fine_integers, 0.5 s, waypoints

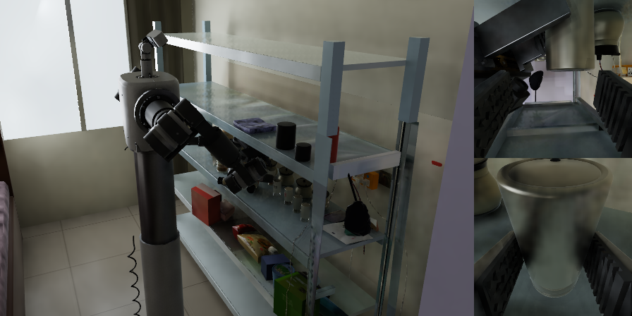R 614 124 69, 86 33 -38, 39 -92 7, 39. L 606 165 123, 16 -94 -31, 99 16 3, 52. Camera -287 -1655 904, 35 87 -34, 93 -37 0
61352,12384,6950,-24229,-5445,-16411,3930,60564,16548,12300,13121,15118,-9173,5241

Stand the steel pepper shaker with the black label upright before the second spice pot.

61748,14295,4835,-24880,-4614,-15471,2845,60195,19077,12708,13099,15128,-9168,5828
